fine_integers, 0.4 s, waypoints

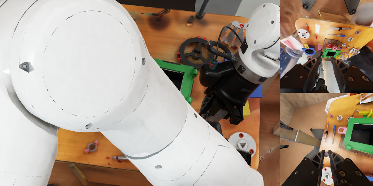R 362 -127 139, -33 45 -83, 94 7 -34, 12. L 303 -95 212, 60 3 -80, 2 100 6, 30. Camera 95 19 924, 39 -1 -92, -2 -100 0
36207,-12726,13866,-18216,-17896,-1060,1236,30293,-9480,21202,497,24995,644,3009

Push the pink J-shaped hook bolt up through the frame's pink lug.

36561,-12293,14689,-18685,-17323,-1092,0,30790,-10436,19278,179,24820,350,3042
